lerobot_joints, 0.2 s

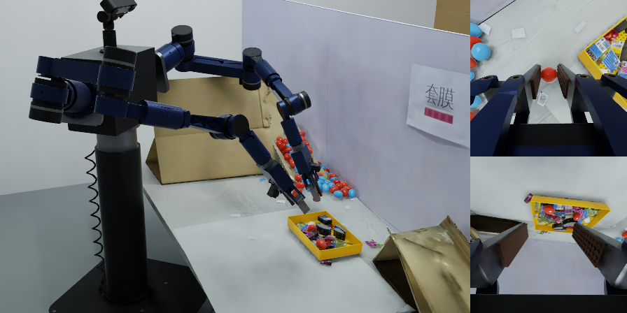R joints -5 52 -82 -102 -38 23, 645 -142 167, 46 37 -81, -69 72 -6, 63. L joints 6 73 -52 103 -58 123, 633 178 67, 40 2 -91, 3 -100 -1, 25. Camera 982 -1614 868, -32 88 -34, 94 34 0
{"right_j1.pos": -5.0, "right_j2.pos": 52.4, "right_j3.pos": -82.3, "right_j4.pos": -101.7, "right_j5.pos": -38.4, "right_j6.pos": 23.0, "right_grip.pos": 83, "left_j1.pos": 6.3, "left_j2.pos": 72.7, "left_j3.pos": -51.6, "left_j4.pos": 103.0, "left_j5.pos": -57.6, "left_j6.pos": 122.7, "left_grip.pos": 33}

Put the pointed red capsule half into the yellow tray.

{"right_j1.pos": -5.4, "right_j2.pos": 52.2, "right_j3.pos": -82.8, "right_j4.pos": -103.3, "right_j5.pos": -38.2, "right_j6.pos": 24.5, "right_grip.pos": 85, "left_j1.pos": 5.7, "left_j2.pos": 72.1, "left_j3.pos": -52.3, "left_j4.pos": 102.8, "left_j5.pos": -57.9, "left_j6.pos": 122.6, "left_grip.pos": 22}
